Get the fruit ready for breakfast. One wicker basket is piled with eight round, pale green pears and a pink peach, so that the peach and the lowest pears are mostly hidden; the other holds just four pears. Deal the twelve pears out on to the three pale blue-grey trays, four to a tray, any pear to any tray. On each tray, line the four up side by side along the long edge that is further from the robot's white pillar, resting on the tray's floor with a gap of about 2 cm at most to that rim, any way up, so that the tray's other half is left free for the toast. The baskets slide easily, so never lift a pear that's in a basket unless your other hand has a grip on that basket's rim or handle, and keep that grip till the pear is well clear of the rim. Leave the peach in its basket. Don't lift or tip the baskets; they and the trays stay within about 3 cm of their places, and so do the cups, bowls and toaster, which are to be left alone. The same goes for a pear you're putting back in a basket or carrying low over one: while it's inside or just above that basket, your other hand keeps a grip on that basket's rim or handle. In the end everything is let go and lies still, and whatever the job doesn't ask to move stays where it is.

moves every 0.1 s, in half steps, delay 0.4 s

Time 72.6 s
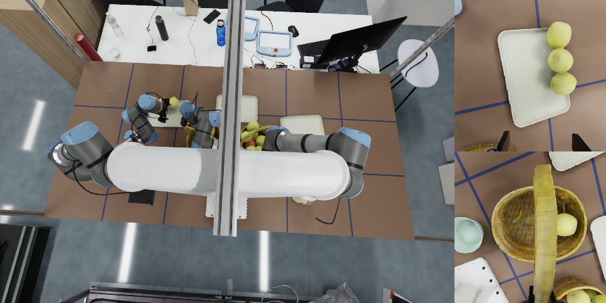C573 R474834376525597492541497591021 L409848421513595529520469593087

L519522467504492499500
L530532445508484497500
L542538420508478494500
L552542400510472490500
L560538380512466486500
L567530366513462481500
L573518357516458474500
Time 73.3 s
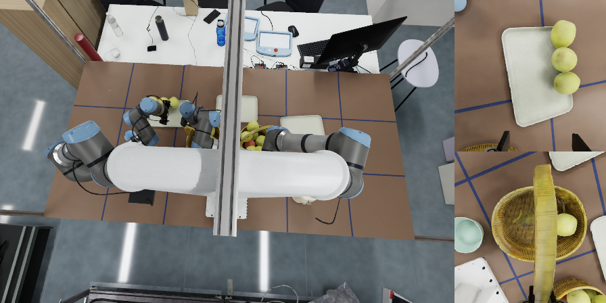C573 R474834376525597492541497591021 L410850419513595530519468593087

L576502350514456468500
L576486350515456463500
L575470353512456458500
L571456360510456454500
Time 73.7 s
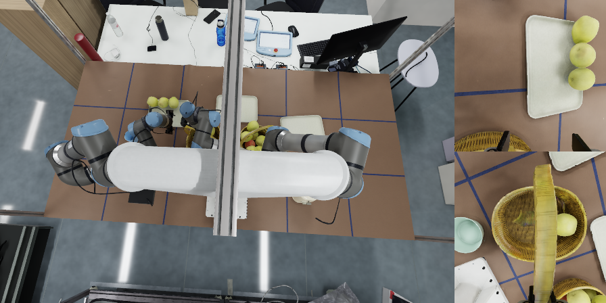C573 R474834376525597492541497591021 L418856404512592537504463593087

L565446372507458454500
L558442387504462453500
L549442405502466457500
L539448427499472464500
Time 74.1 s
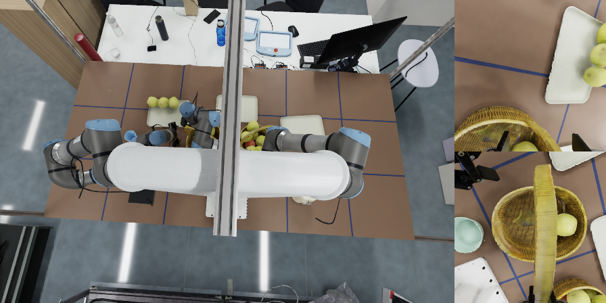C573 R474834376525597492541497591021 L427855386518588545482458589087

L528458446499480474500
L519472467499486481500
L511482480500492490500
L506490491501496494500
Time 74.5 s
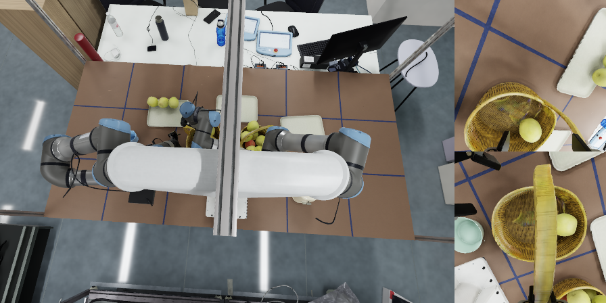C573 R474834376525597492541497591021 L433850373525583550462461584087

L502494496
hold
hold
hold
